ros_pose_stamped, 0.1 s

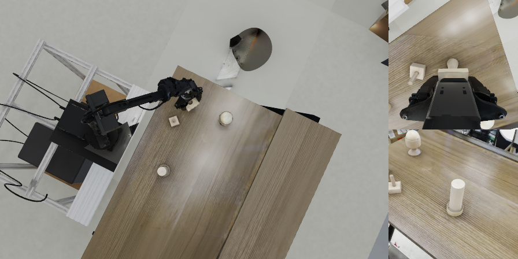R 214 211 73, 13 -7 -99, 52 86 1, 45. Camera 316 24 1374, -4 8 -100, 91 42 0
pose: {position: {x: 0.2137, y: 0.2113, z: 0.0726}, orientation: {x: 0.268, y: 0.961, z: -0.015, w: 0.072}}
gripper: {position: 0.0446}

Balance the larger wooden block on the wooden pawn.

pose: {position: {x: 0.2151, y: 0.2081, z: 0.0651}, orientation: {x: 0.269, y: 0.960, z: -0.019, w: 0.075}}
gripper: {position: 0.0000}
